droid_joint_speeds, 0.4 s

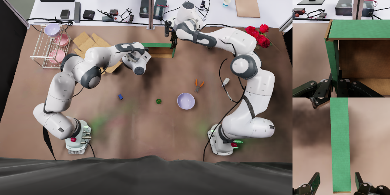R joints -4 52 47 -72 -31 113 -48, 659 -158 175, -1 14 -99, 100 -1 -2, 69. L joints -36 48 -5 -92 104 144 -129, 657 82 55, 82 1 -57, 0 -100 0, 10. Camera -147 4 1219, 32 2 -95, 3 -100 -1

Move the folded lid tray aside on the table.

[0.00, 0.03, -0.02, -0.02, -0.01, 0.05, 0.00, 0.20, 0.00, 0.00, 0.00, 0.00, 0.00, 0.00, 0.00, 1.00]
